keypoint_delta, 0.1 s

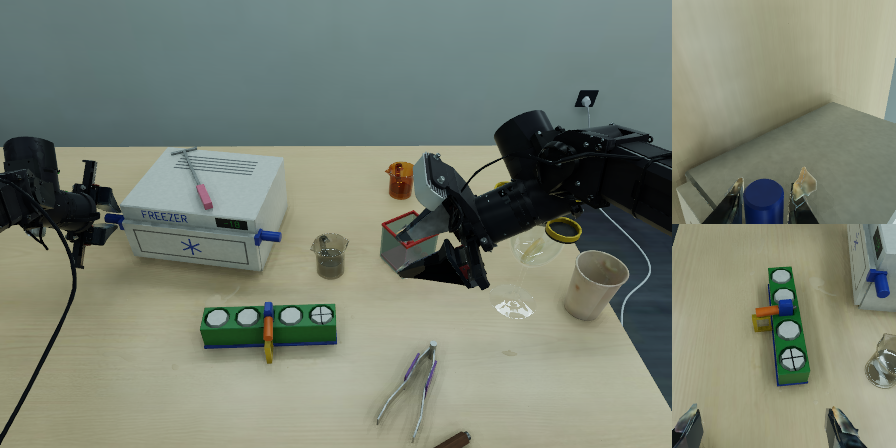R 90 403 418, -83 55 5, 6 0 100, 63. L -388 522 627, 12 71 70, 10 -71 70, 24. Camera 605, 0 65 76, 100 0 0

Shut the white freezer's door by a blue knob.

R479524511501500492498500501 L501501501501486514498509494
